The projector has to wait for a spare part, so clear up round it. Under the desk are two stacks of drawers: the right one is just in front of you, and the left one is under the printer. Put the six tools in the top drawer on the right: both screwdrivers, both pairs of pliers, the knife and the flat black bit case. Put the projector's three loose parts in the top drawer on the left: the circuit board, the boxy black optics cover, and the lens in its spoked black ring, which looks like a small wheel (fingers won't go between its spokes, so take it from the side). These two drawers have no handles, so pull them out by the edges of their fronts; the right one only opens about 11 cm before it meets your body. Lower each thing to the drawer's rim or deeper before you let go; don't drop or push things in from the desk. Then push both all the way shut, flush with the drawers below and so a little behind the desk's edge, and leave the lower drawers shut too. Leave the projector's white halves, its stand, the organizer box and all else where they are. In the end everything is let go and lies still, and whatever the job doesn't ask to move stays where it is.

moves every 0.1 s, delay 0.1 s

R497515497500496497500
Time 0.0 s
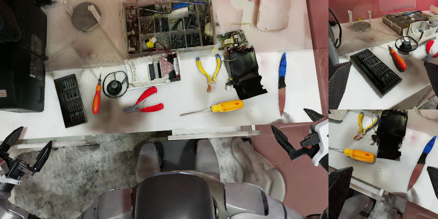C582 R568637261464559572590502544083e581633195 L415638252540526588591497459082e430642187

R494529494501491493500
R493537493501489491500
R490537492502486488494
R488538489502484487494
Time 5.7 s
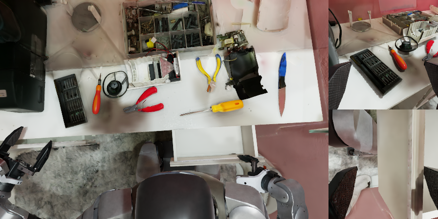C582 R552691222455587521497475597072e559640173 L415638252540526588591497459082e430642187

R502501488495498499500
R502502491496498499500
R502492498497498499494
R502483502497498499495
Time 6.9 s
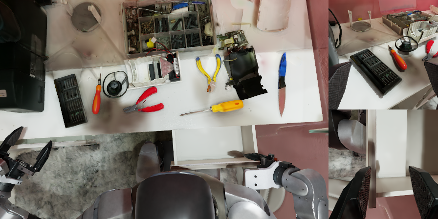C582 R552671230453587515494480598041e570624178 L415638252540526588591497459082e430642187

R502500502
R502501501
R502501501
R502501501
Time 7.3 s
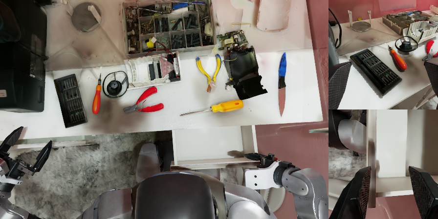C582 R552670230453587515493479598041e570623178 L415638252540526588591497459082e430642187

R502501501
hold
hold
hold
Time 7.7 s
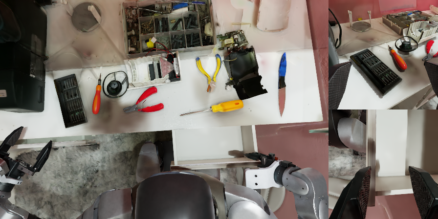C582 R553671230454587515493479598041e572622180 L415638252540526588591497459082e430642187

hold
R504489515497507504500
R508479530495514507500
R510475538495520509500
R511476538497522508500
R509484527499517505500e508489515
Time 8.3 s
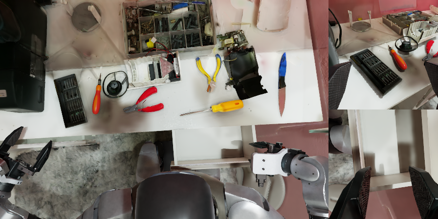C582 R555664241450585518510485598041e577619186 L415638252540526588591497459082e430642187

R510485527500518503500e506489513
R511485531501520502500
R512484536502523502500
R514486535503525501500
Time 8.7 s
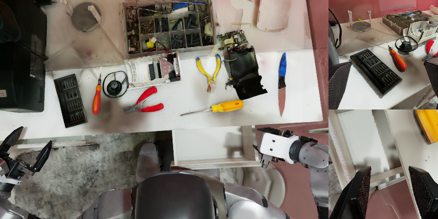C582 R559659253454583530535486593041e580616193 L415638252540526588591497459082e430642187

R514487534504525499500
R514488533504524498500
R514489532504524498500
R515490531504525498500
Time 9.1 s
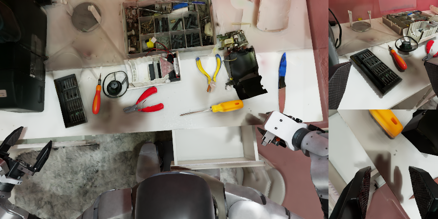C582 R562657263465583543556482581041e582614199 L415638252540526588591497459082e430642187

R516492529503525498500
R517493528503525499500
R518494526503525500500
R518495525504525502500
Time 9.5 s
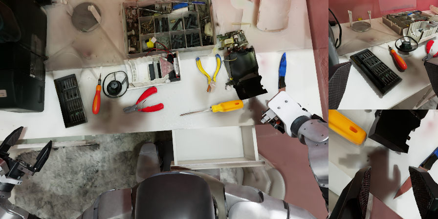C582 R568655274482582554578479558041e583613207 L415638252540526588591497459082e430642187

R518496524504524503500
R519499522504524505500
R519500521505523506500
R519500519506522506500
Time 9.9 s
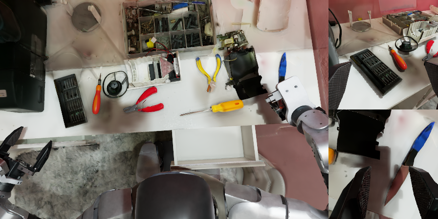C582 R573657280494581559591480537041e583612212 L415638252540526588591497459082e430642187

R512498515506515505500
R511498512506513505500
R511499512507513504500
R511499512507513504500
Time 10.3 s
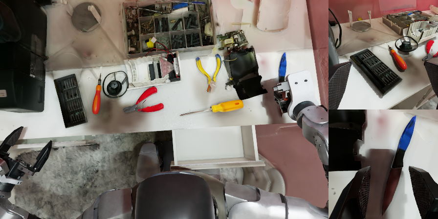C582 R577658284501577563597483519041e583612213 L415638252540526588591497459082e430642187

R507498509505508503500
R506497508505507503500
R507498507505506503500
R507498507505507503500
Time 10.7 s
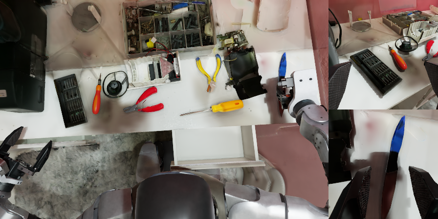C582 R580659286504575566599486509041e583612214 L415638252540526588591497459082e430642187

R507498507505507503500
R507497507505507503500
R507497507506507503500
R505496506505505502500
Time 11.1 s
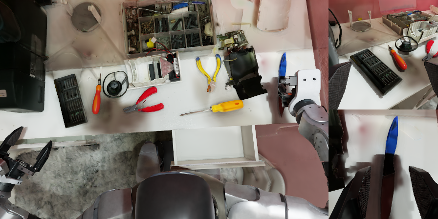C582 R582660287508573568599489501041e583612214 L415638252540526588591497459082e430642187

R503496505503502501500
R501495503
R501495503
R501495503
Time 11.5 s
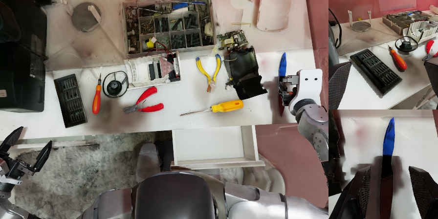C582 R582660287508572569599490499041e583612214 L415638252540526588591497459082e430642187

R501495503
R501495503
R500495502
R500497502
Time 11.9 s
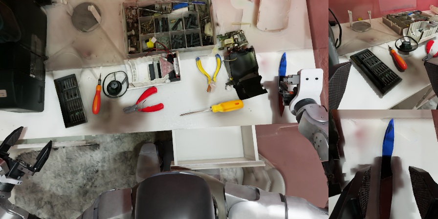C582 R582660288508571569599490499041e583612214 L415638252540526588591497459082e430642187

R500498501
hold
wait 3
L510498511495501501490
L520495521489502501490
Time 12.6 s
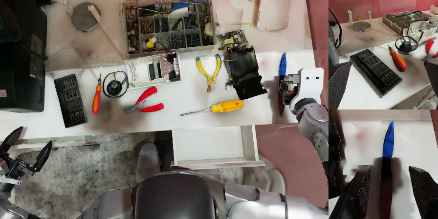C582 R582659288508571570599490499041e583612214 L415638253540527588591497460078e429641188

L529493527485503501494
L529503527484501499487
L526513527484499497488
L523518524485498496494
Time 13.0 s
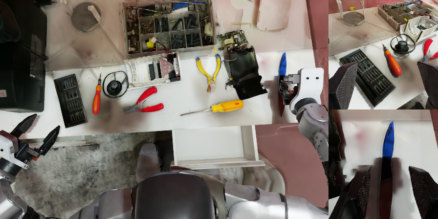C582 R582659288508571570599490499041e583612214 L425637264541543580591491459061e426636193

L520525521485497495489
L516531517485495495489
L514531514486495495494
L510522509489497496500e497496508
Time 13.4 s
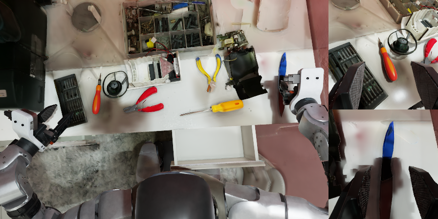C582 R582659288508571570599490499041e583612214 L430646271539554574592480466051e423634199

L510518505489497497495e498494508
L509515504489496497495
L509514503490495497500
L508512502491496498500
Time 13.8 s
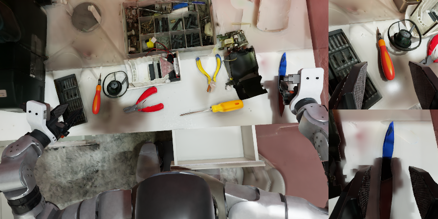C582 R582659288508571570599490499041e583612214 L434652272537563568593475473046e423633202

L506508501494497498500
L505506500494497499500e499490501
L505505499493497498500e499488500
L507503499493496498500
